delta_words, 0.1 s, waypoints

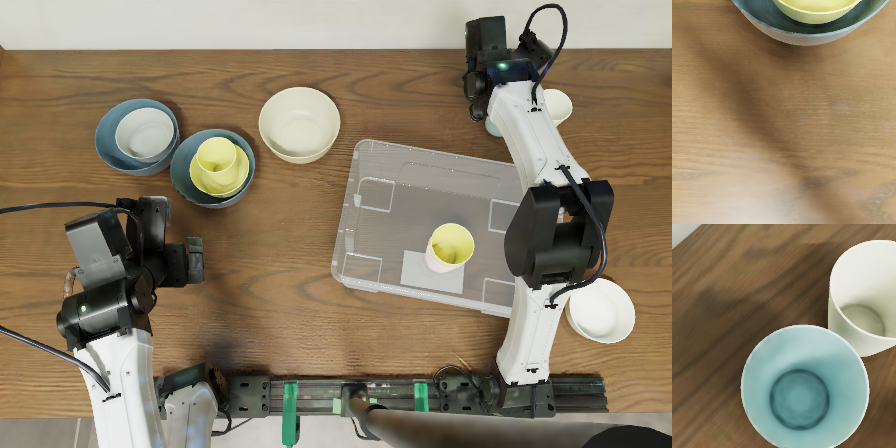R 334 746 523, 53 71 46, 65 1 -76, 92. L -261 716 204, 0 83 56, 100 0 0, 93. Camera 904, 1 95 32, 100 -1 0

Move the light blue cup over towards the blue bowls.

R right 7 down 8 near 1 tipnear 1 cw 1 tipright 1 open 1 L left 1 tipaway 0 open 1
